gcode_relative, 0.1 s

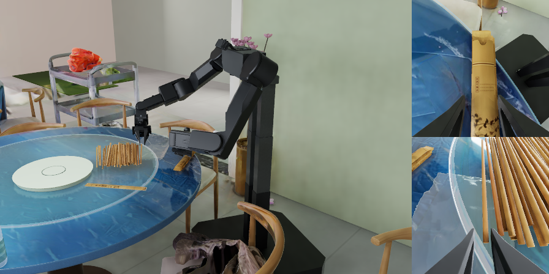R 561 -268 53, 14 80 -58, 98 -18 0, 20. L 361 -100 25, -36 -53 -77, -83 56 0, 42. Base. Camera 858 1730 813, -29 -89 -34, -95 31 0

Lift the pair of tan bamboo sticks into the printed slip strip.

T1 G91 G1 X0.0 Y0.0 Z0.0 A0.0 B0.0 C0.0 S18.1
T2 G91 G1 X0.0 Y0.0 Z0.0 A0.0 B0.0 C0.0 S41.6
